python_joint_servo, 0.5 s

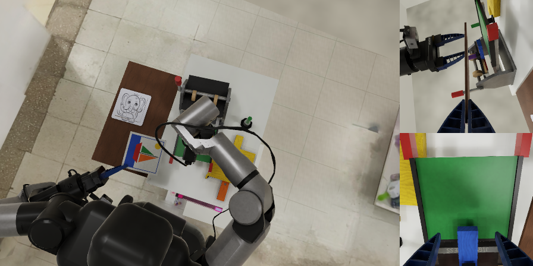R joints -120 -42 91 -81 65 -80 -38, 401 -25 140, 1 0 -100, -20 98 0, 60. L joints 61 77 -14 -142 34 -45 -151, 198 164 127, 75 -66 -1, 17 20 -97, 3. Camera 228 -119 1245, 16 8 -98, 41 -91 0
right.servo_j([-2.091, -0.728, 1.586, -1.415, 1.129, -1.405, -0.671])
right.gripper.move(0.060)
left.servo_j([1.071, 1.343, -0.249, -2.471, 0.591, -0.780, -2.635])
left.gripper.move(0.003)

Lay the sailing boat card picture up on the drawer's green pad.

left.servo_j([0.761, 1.141, -0.536, -2.530, 0.713, -0.500, -2.491])
left.gripper.move(0.000)
